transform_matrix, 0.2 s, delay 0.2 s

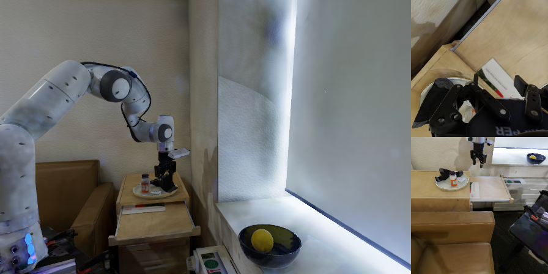R 676 100 239, 0 1 -100, -100 -9 -1, 72. Camera -202 -839 644, 78 61 -13, 61 -79 2
matrix: 0.092 -0.996 0.005 0.676 -0.996 -0.092 0.006 0.100 -0.006 -0.005 -1.000 0.239; gripper: 0.072

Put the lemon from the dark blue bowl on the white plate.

matrix: -0.029 -1.000 0.011 0.626 -1.000 0.029 -0.004 0.043 0.004 -0.011 -1.000 0.261
